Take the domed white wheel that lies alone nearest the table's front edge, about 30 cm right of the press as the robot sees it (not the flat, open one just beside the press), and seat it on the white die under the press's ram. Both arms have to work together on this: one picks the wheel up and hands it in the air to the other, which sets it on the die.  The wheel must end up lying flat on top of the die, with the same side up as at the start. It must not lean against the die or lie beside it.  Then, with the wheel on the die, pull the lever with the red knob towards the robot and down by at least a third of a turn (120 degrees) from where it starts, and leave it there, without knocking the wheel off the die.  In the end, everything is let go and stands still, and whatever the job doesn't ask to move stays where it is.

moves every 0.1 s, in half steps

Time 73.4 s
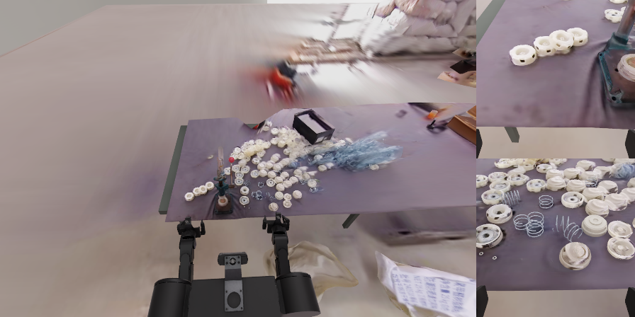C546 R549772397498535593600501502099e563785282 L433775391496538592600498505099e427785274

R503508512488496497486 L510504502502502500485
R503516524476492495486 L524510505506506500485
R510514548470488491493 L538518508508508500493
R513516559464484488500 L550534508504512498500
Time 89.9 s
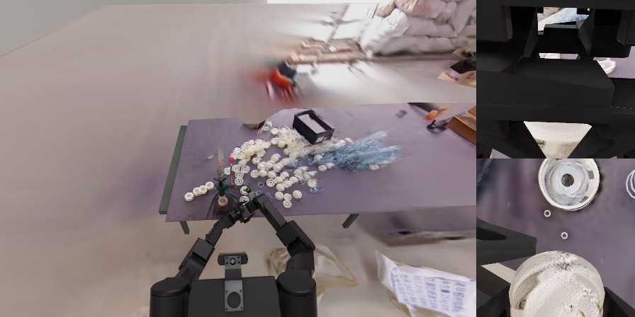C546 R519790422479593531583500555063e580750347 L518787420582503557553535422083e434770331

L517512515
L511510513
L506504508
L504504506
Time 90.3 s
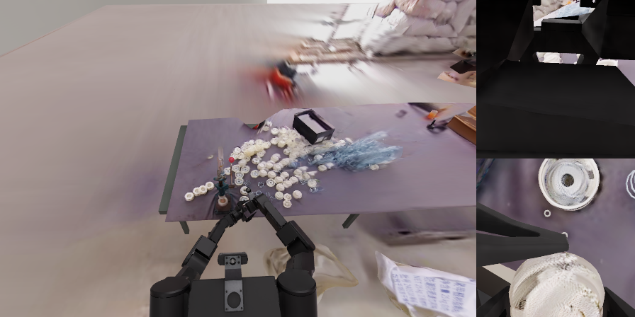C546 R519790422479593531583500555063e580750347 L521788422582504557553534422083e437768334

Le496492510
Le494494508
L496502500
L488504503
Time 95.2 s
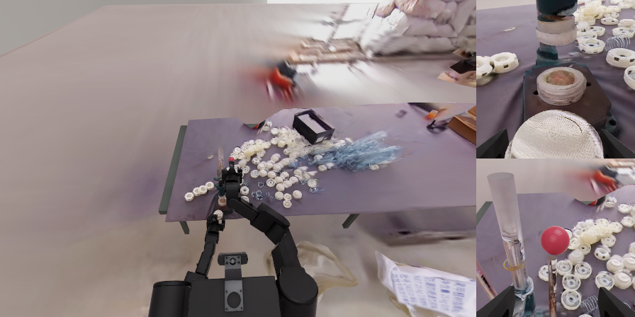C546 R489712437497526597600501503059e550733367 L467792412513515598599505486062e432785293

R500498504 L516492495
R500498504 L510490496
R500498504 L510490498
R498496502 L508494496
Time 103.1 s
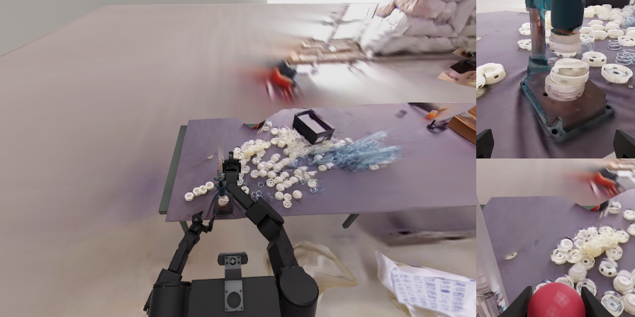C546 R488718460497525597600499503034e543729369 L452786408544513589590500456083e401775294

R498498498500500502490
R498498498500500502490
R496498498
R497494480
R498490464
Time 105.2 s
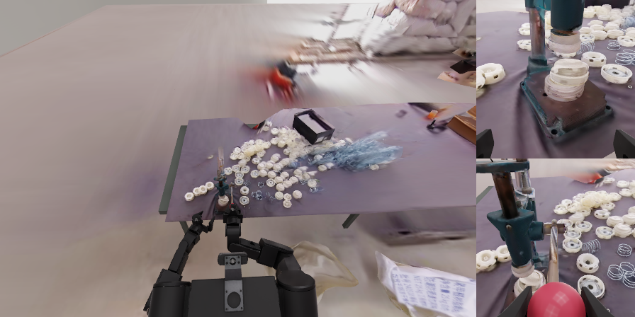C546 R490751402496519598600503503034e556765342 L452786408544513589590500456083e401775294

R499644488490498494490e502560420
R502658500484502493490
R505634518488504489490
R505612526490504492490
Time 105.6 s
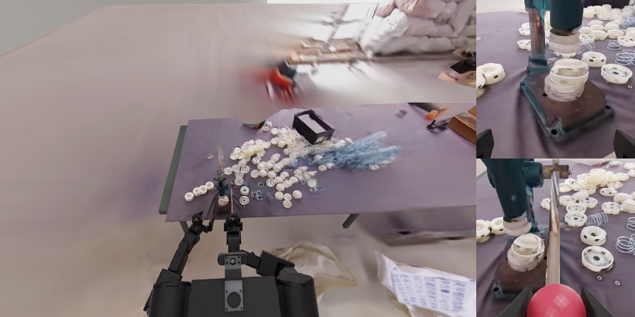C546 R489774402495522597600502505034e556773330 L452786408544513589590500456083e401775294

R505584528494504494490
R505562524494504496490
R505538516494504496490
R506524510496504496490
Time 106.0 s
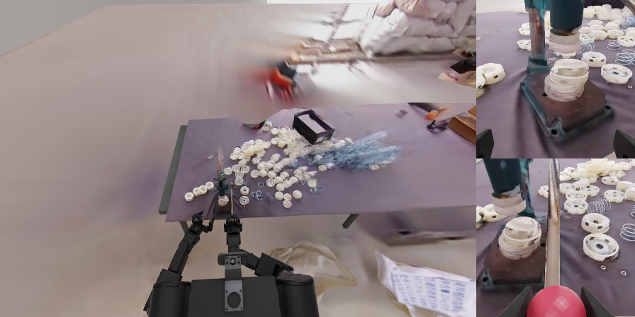C546 R489783404496523597600501504034e555775327 L452786408544513589590500456083e401775294

R504516508
R504514506
R504514506
R504514506
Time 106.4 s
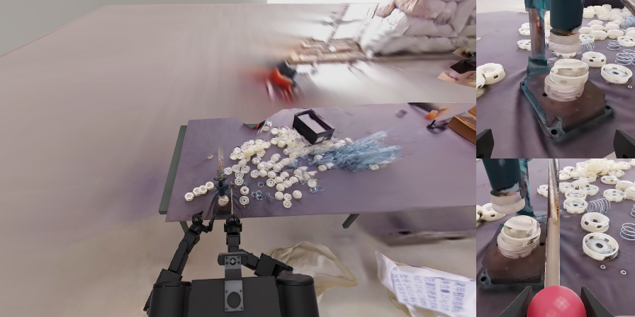C546 R489783405496524597600500504034e554775327 L452786408544513589590500456083e401775294

R504510506
R504506504
R504504502
R504502502
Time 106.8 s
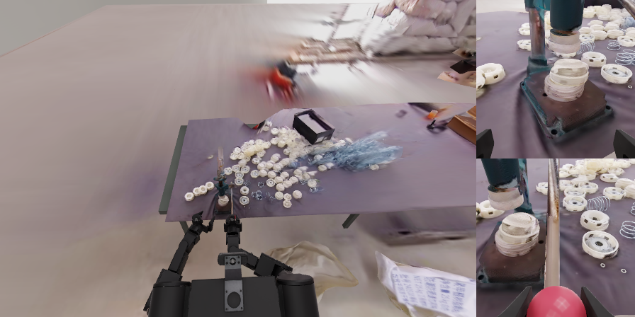C546 R489784405497524597600500503034e554775327 L452786408544513589590500456083e401775294

hold
R502500500500500500524
R502500500500500500524
R498498498500498502517
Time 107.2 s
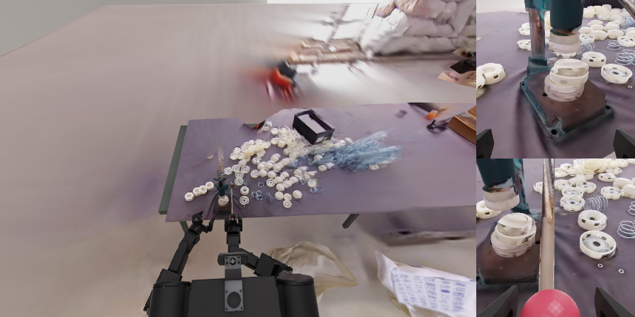C546 R490785406498525597600500502054e554775327 L452786408544513589590500456083e401775294

R494498496
R494498496
R496498496
R496498496
R497492476500498500509
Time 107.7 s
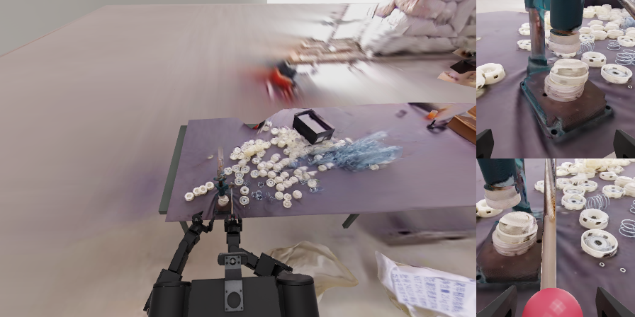C546 R490785406497525597600500503056e554775327 L452786408544513589590500456083e401775294

R498486458500500500509
R497482434502498500506
R496486418
R495488426
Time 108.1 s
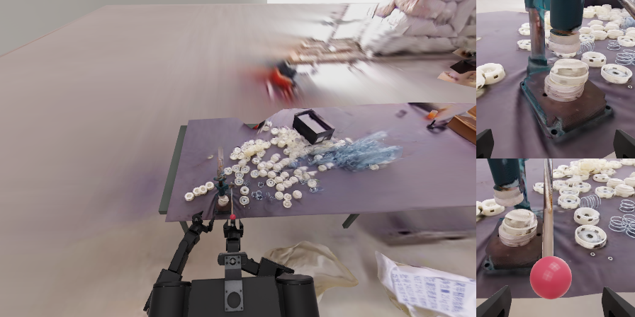C546 R490781394499525597600500501065e555777324 L452786408544513589590500456083e401775294

R495490444
R497492472e505510476
R499500488e503510478
R506506494
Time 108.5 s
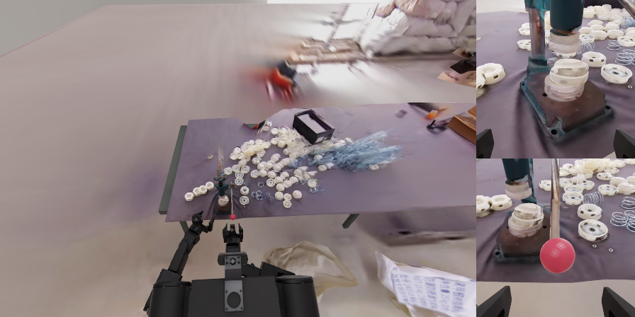C546 R489780388497525597600500503065e556778321 L452786408544513589590500456083e401775294

hold
hold
hold
hold
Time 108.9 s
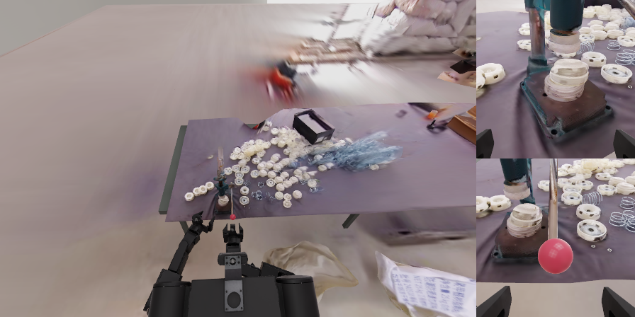C546 R490780389497525597600500503065e556778320 L452786408544513589590500456083e401775294

hold
hold
hold
hold
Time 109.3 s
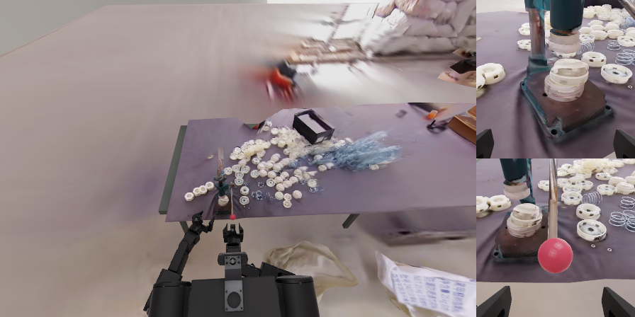C546 R490780388497525597600500503065e556778320 L452786408544513589590500456083e401775294

hold
hold
hold
hold
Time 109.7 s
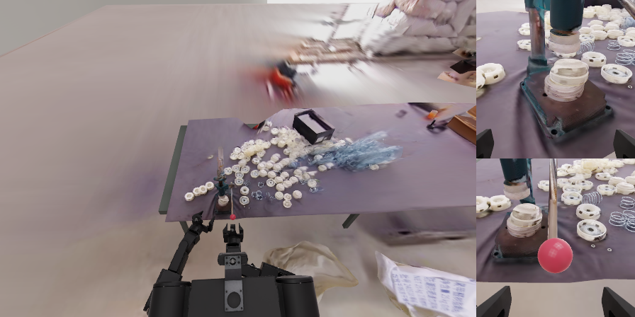C546 R490780388497525597600500503065e556778320 L452786408544513589590500456083e401775294

hold
hold
hold
hold
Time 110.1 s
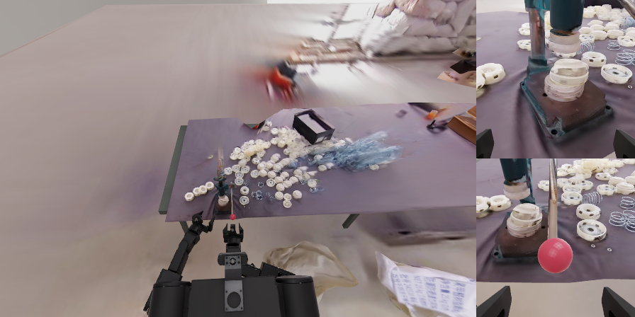C546 R490780388497525597600500503065e556778320 L452786408544513589590500456083e401775294

done
